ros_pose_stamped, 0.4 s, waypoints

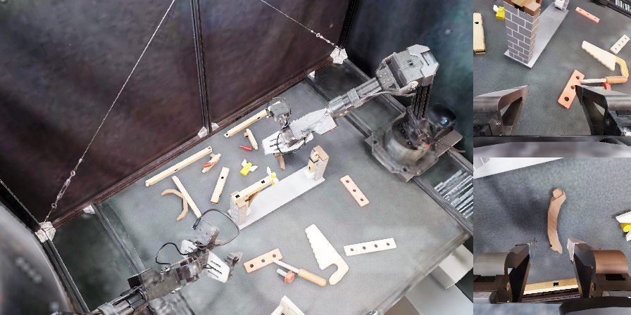R 219 -133 51, 33 -10 -94, 28 96 0, 35. L 38 203 101, 9 -80 -59, -92 -29 26, 62. Camera -285 417 1215, 41 -31 -86, -59 -80 0
right_pose: {position: {x: 0.2194, y: -0.1327, z: 0.0507}, orientation: {x: 0.140, y: 0.975, z: -0.026, w: 0.173}}
right_gripper: {position: 0.0349}
left_pose: {position: {x: 0.0377, y: 0.2026, z: 0.1011}, orientation: {x: 0.752, y: -0.477, z: 0.284, w: 0.355}}
left_gripper: {position: 0.0622}

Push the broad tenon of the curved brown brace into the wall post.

right_pose: {position: {x: 0.2199, y: -0.1327, z: 0.0144}, orientation: {x: 0.143, y: 0.974, z: -0.026, w: 0.173}}
right_gripper: {position: 0.0363}
left_pose: {position: {x: 0.0377, y: 0.2025, z: 0.1012}, orientation: {x: 0.752, y: -0.477, z: 0.284, w: 0.355}}
